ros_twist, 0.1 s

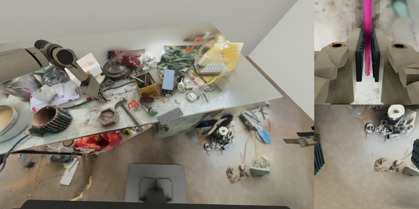R 398 -623 93, 16 7 -98, 36 -93 0, 76. L 623 347 18, 0 0 -100, 99 12 0, 6. Base. Head 0 62. Camera 302 2 572, 47 0 -88, 2 -100 1

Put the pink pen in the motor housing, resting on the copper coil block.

right_twist: {linear: {x: 0.000, y: 0.000, z: 0.000}, angular: {x: 0.00, y: 0.00, z: 0.00}}
right_gripper: {position: 0.076}
left_twist: {linear: {x: 0.008, y: 0.001, z: 0.005}, angular: {x: 0.00, y: 0.00, z: 0.00}}
left_gripper: {position: 0.000}
cmd_vel: {linear: {x: 0.000, y: 0.000}, angular: {z: 0.00}}
head: {pan: 0.00, tilt: 0.00}
